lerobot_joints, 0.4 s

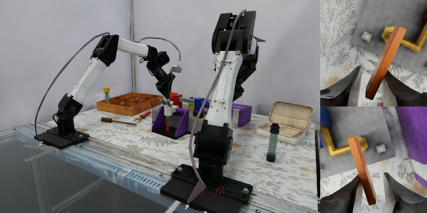R joints 3 114 94 -50 -37 -55, 437 -200 122, 26 63 -74, 91 -41 -3, 25. L joints -14 131 118 -55 37 52, 478 107 112, 16 -64 -75, -96 -27 3, 25. Camera -482 -471 350, 81 53 -26, 55 -84 -1
{"right_j1.pos": 2.9, "right_j2.pos": 114.5, "right_j3.pos": 94.2, "right_j4.pos": -49.5, "right_j5.pos": -37.4, "right_j6.pos": -55.0, "right_grip.pos": 27, "left_j1.pos": -13.8, "left_j2.pos": 131.2, "left_j3.pos": 118.2, "left_j4.pos": -55.1, "left_j5.pos": 37.4, "left_j6.pos": 51.8, "left_grip.pos": 27}

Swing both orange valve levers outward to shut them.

{"right_j1.pos": 3.7, "right_j2.pos": 109.2, "right_j3.pos": 88.8, "right_j4.pos": -44.3, "right_j5.pos": -33.5, "right_j6.pos": -48.0, "right_grip.pos": 26, "left_j1.pos": -15.2, "left_j2.pos": 125.2, "left_j3.pos": 111.3, "left_j4.pos": -48.1, "left_j5.pos": 34.4, "left_j6.pos": 44.2, "left_grip.pos": 25}
